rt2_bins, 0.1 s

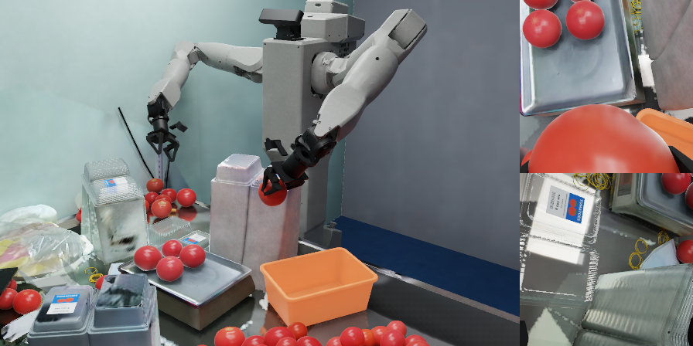R 441 -315 307, 37 60 -71, 82 15 55, 89. L 621 339 386, 8 -63 -77, -98 8 -17, 63. Base. Head 0 54. Camera 1649 1140 913, -73 -60 -34, -63 77 0

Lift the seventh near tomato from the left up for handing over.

0 126 122 123 125 133 122 1 128 134 121 132 124 126 106 128 128 128 128 128
